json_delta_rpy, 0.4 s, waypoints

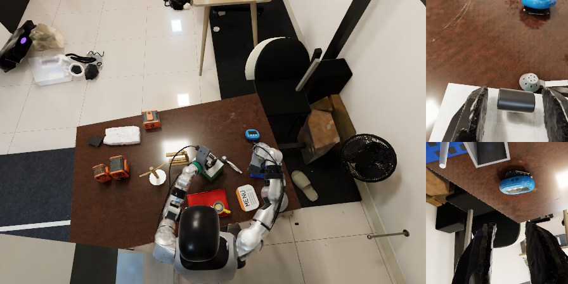R 416 -246 180, 50 -11 -86, 43 90 13, 24. L 420 -27 94, 64 -63 -44, -70 -71 1, 49. Camera -32 -31 1135, 46 0 -89, -3 -100 -1

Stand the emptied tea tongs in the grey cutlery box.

{"right": {"position": {"x": 13.6, "y": -15.7, "z": -6.9}, "rotation": {"roll": -12.7, "pitch": -0.1, "yaw": 3.8}, "grip": 0.29}, "left": {"position": {"x": -18.5, "y": 17.1, "z": 18.4}, "rotation": {"roll": 0.0, "pitch": -1.2, "yaw": -0.2}, "grip": 0.64}}
